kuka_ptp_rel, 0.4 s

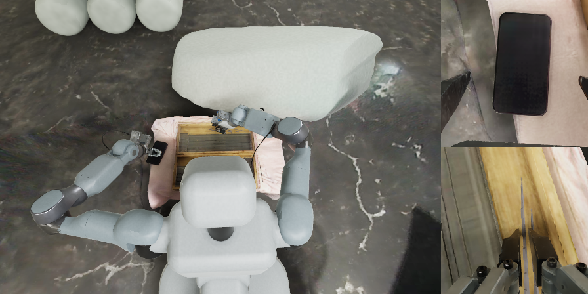R joints 23 76 -93 55 67 -15 -26, 674 15 273, 31 44 -85, 94 -24 22, 10. L joints -1 -15 55 -100 -91 40 -13, 526 354 320, 48 -14 -87, -28 -96 0, 101. Camera -169 -9 1533, 50 0 -87, -3 -100 -2

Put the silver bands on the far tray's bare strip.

R: PTP_REL {A1 1.39, A2 -1.48, A3 1.26, A4 2.20, A5 -0.72, A6 -1.41, A7 -0.39}
R: GRIP(8.0)
L: PTP_REL {A1 -5.40, A2 0.06, A3 6.31, A4 0.00, A5 -1.12, A6 -1.32, A7 0.03}
